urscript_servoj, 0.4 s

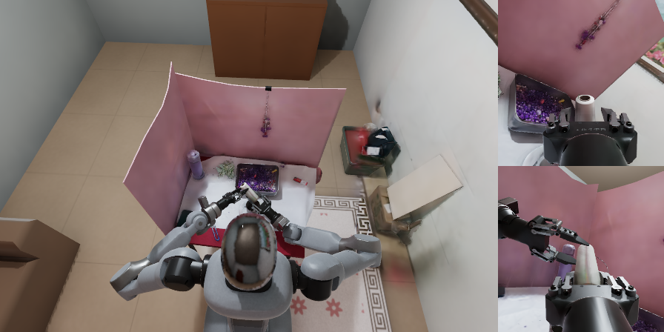R joints -26 42 -65 101 28 35 26, 455 19 149, 65 74 17, 72 -67 17, 45. L joints 78 -40 -11 -123 -85 11 -5, 463 53 186, 72 -67 -18, -38 -60 70, 59. Camera -182 -7 1381, 55 3 -83, 6 -100 0
servoj([-0.4506, 0.7297, -1.1342, 1.7544, 0.4930, 0.6185, 0.4580]) # right
rq_move(142) # right
servoj([1.3696, -0.7056, -0.1893, -2.1421, -1.4905, 0.1882, -0.0834]) # left
rq_move(107) # left

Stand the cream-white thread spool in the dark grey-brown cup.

rq_move(255) # right
servoj([1.3273, -0.7367, -0.1597, -2.1178, -1.4771, 0.2009, -0.0961]) # left
rq_move(120) # left
